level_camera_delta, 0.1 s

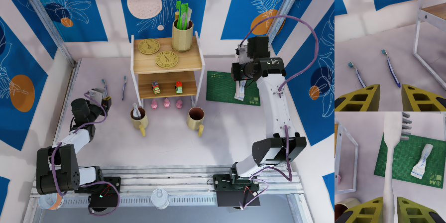R 288 641 556, -3 79 61, 100 0 6, 10. L -305 793 534, 27 30 91, 95 8 -31, 20. Camera 960, -1 87 50, 100 1 0

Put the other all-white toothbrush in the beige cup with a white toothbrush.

R450459475519493509490 L500500500500500500501
